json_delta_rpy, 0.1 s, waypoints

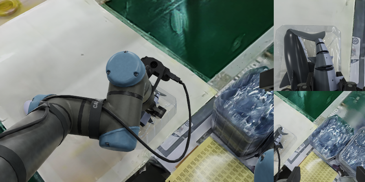R 376 -260 430, 47 0 -88, -1 -100 0, 87. L 499 3 117, 29 -17 -94, -53 -85 0, 40. Camera 23 -7 899, 56 5 -82, 9 -100 0

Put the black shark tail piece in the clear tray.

{"left": {"position": {"x": -5.4, "y": 4.5, "z": -25.0}, "rotation": {"roll": 0.0, "pitch": 0.2, "yaw": -0.2}, "grip": 0.00}}
